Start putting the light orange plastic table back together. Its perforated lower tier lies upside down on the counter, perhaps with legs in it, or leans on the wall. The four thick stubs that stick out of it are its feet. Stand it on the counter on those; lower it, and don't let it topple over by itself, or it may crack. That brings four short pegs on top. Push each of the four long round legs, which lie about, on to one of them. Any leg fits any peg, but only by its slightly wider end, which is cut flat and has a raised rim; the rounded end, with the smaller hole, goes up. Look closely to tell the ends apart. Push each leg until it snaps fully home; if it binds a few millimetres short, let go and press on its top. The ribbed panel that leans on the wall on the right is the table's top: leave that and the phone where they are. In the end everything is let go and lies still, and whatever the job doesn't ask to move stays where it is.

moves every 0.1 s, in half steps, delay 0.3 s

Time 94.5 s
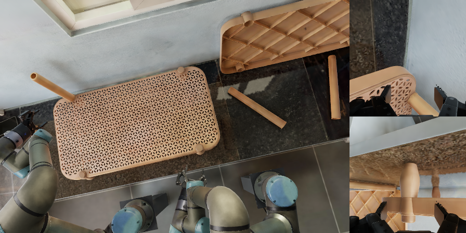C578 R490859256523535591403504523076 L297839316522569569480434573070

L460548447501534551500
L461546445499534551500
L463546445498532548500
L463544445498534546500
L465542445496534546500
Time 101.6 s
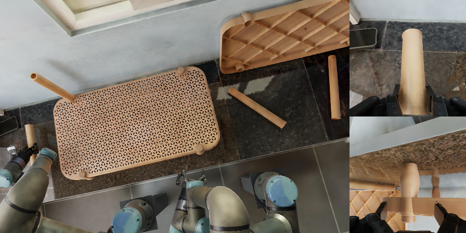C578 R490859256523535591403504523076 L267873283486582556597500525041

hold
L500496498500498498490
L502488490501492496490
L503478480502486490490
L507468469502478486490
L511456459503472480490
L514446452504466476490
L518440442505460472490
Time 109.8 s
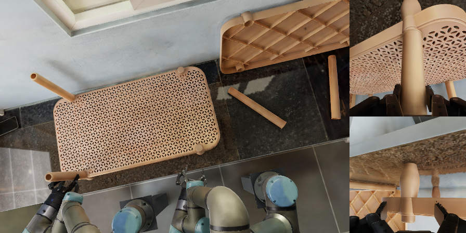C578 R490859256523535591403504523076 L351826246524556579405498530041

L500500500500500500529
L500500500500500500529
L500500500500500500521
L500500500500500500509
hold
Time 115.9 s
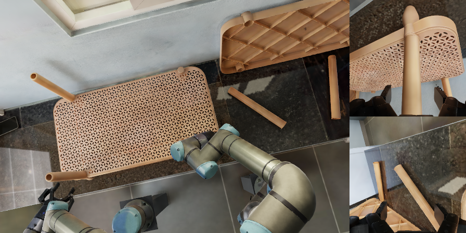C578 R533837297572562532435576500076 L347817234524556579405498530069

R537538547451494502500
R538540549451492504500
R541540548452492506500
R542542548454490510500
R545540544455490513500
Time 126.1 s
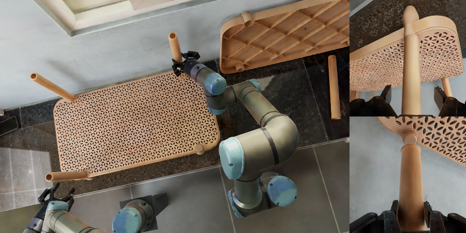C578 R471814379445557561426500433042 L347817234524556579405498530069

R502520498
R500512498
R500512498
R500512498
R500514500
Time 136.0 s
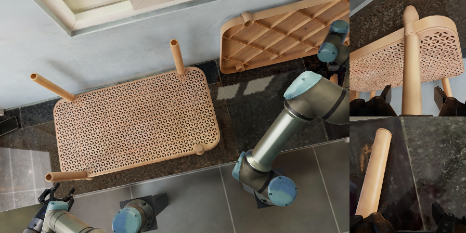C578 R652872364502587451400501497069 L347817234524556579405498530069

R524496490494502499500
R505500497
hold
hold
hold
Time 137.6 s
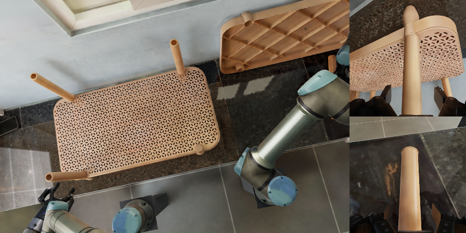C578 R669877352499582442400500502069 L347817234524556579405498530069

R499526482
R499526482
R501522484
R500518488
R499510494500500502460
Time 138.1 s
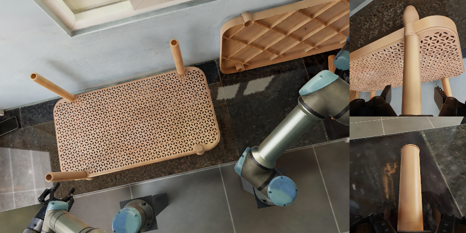C578 R669882348499582442400500502069 L347817234524556579405498530069

R498504498500500502460
R500502500500500502460
R500502500500500500460
R500502500500500500460
R500502500500500500460
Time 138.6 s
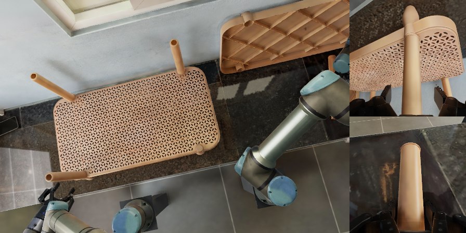C578 R669884346499582442400500502046 L347817234524556579405498530069

R500500500500500500460
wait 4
R500490500
R500478500
R500466500
R500462500
R500472500
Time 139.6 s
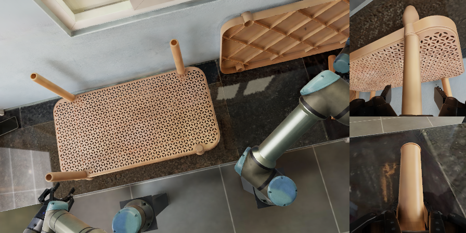C578 R669884346498582442400500502041 L347817234524556579405498530069

R500474500
R502472502
R502464502
R502462502
R502472502
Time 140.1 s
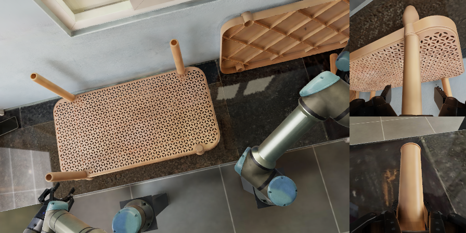C578 R669877346498581442400500502041 L347817234524556579405498530069

R502484502
R502494502
R502496502
R502496502
hold
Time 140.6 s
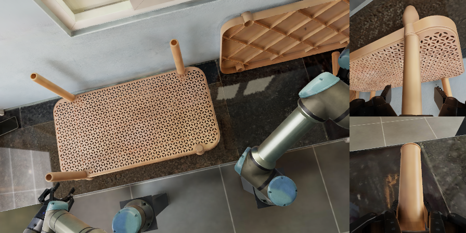C578 R669872346498582442400500502041 L347817234524556579405498530069

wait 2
R486486500498500498490
R449454499497498491490
R396412492495496481490
R347374480495494473490
R315354456494494464490
R298350427497492461490
R298360398501490458490
R316378377505490458490
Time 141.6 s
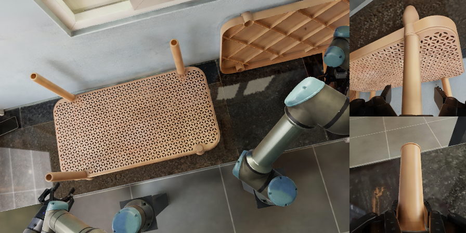C578 R649855343510579440401513500041 L347817234524556579405498530069

R344404368509490461490
R378430373510490465490
R414454396509492473490
R451474433507494483490
R481492470503498492490
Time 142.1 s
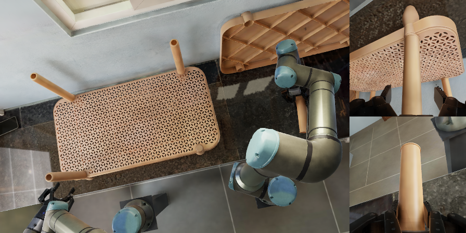C578 R607826318539573444410544494041 L347817234524556579405498530069

R495500493
hold
hold
hold
R495502503500498500490
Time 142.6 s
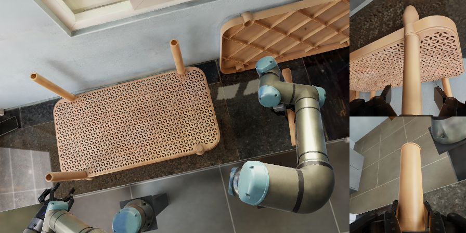C578 R599822307548570448416553493041 L347817234524556579405498530069

R482504509507494495490
R464506522516490491490
R442508531525486484490
R422508539533482483490
R400508540542478481490
R380506538549474484490
R361504531557472487490
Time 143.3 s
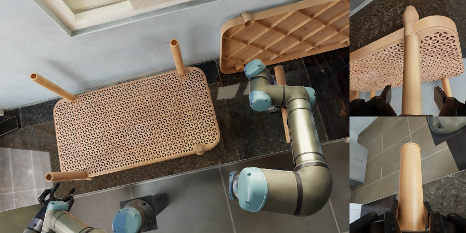C578 R591823311556572459420559494041 L347817234524556579405498530069

R346500520562472494490
R335496504567472501490
R328490487567470510490
R325484466568470518490
R329478444564470527490
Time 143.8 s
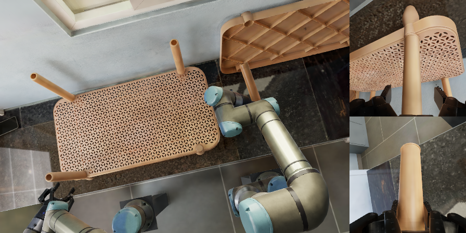C578 R561824319568574504426567506041 L347817234524556579405498530069

R338474426559472535490
R351472411552472539490
R369470402545474542490
R390470398539476543490
R410472399531478542490
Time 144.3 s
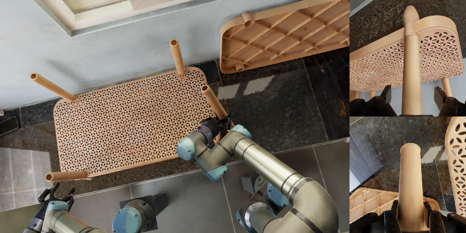C578 R518819306543568560411542517041 L347817234524556579405498530069

R428476409524482539490
R448478422517484533490
R466482439512488526490
R482490462506492515490
R493496485503498507490
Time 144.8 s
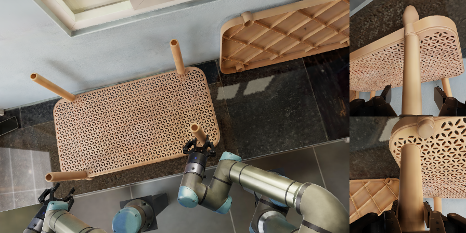C578 R498814286513560579401510509041 L347817234524556579405498530069

hold
hold
hold
hold
R502512498
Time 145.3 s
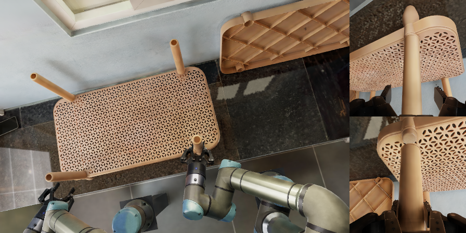C578 R495812279504557582400500505041 L347817234524556579405498530069

R505520497502500502490
R507526497
R505522497504500503490
R505522497
R505520497502500502490
R504518499
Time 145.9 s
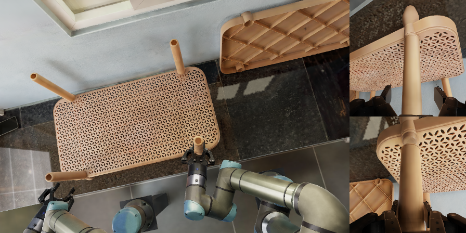C578 R496815279503556582400499505041 L347817234524556579405498530069

R502512498
R502512500
R502512500
R502514500
R500512500
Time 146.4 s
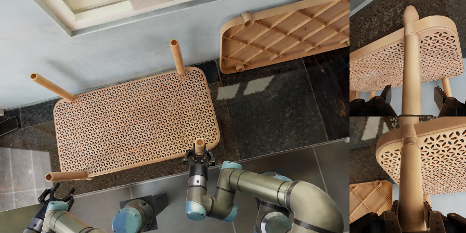C578 R496819279503556583400498505041 L347817234524556579405498530069

R500508500
R500508500
R502508500
R500508500
R500508500
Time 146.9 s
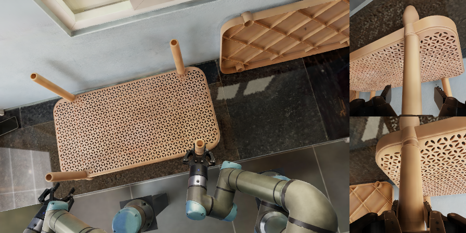C578 R496821279503556583400498505041 L347817234524556579405498530069

R500508500
R500506500
hold
R502504500
R502506500
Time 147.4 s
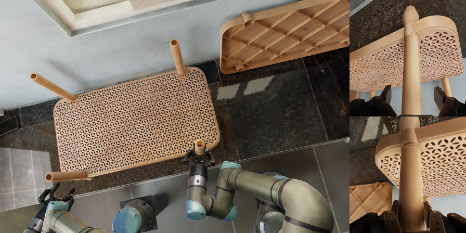C578 R496823279503556583400498505041 L347817234524556579405498530069

R500508500
R500504500
R500504500
R502504500
R502504500
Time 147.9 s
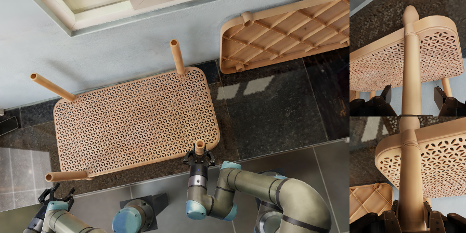C578 R496824279503556583400498505041 L347817234524556579405498530069

R502506500
R500508500
R500508500
R500504500
hold
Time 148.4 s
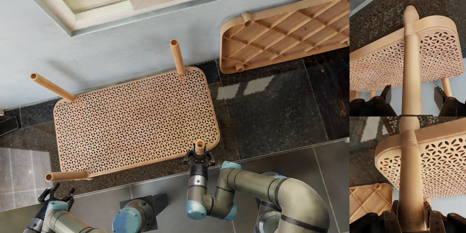C578 R496825279503556583400498505041 L347817234524556579405498530069

hold
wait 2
R502500500502500502529
R502500500502500502529
R500500500502500500529
R500500500500500498521
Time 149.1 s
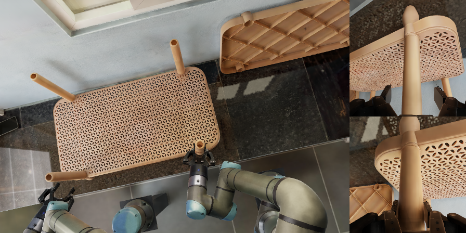C578 R496825279503556583400498505041 L347817234524556579405498530069

R500500500500500498509
hold
hold
hold
hold
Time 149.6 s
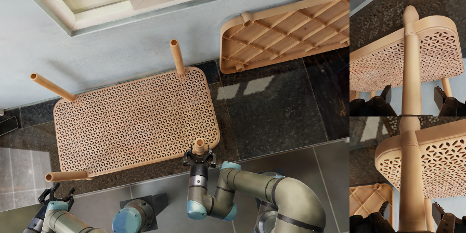C578 R497825279503555583400498505070 L347817234524556579405498530069

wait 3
R498494489
R497488479
R497488481
R499486482
R500486478
R499480471
R498482473
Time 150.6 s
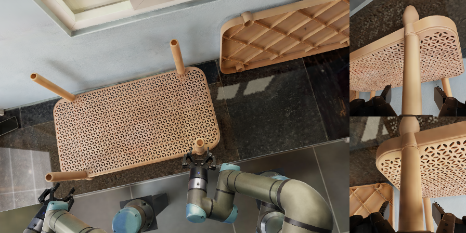C578 R496823276503555583400498505070 L347817234524556579405498530069

R498482473
R499482471
R499482471
R498482473
R498490486
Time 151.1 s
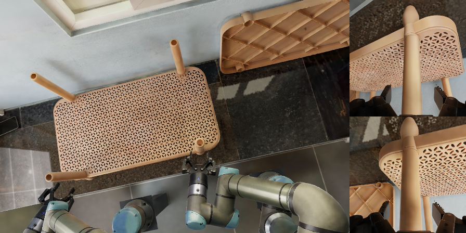C578 R496819270503555583400498505070 L347817234524556579405498530069

R499496494
hold
hold
hold
hold
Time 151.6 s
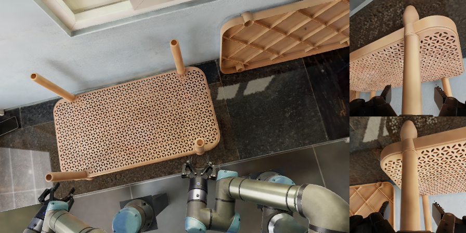C578 R496817266503555583400498505070 L347817234524556579405498530069

hold
hold
hold
hold
hold
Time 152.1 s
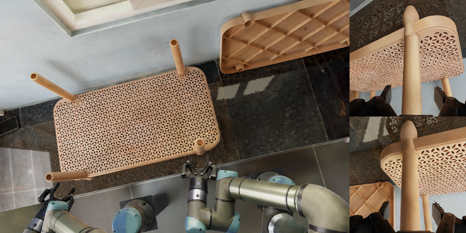C578 R496817266503555583400498505070 L347817234524556579405498530069

hold
hold
hold
hold
hold
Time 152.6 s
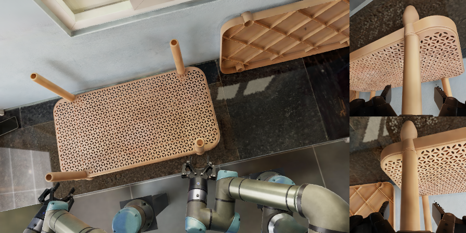C578 R496817266503555583400498505070 L347817234524556579405498530069

done
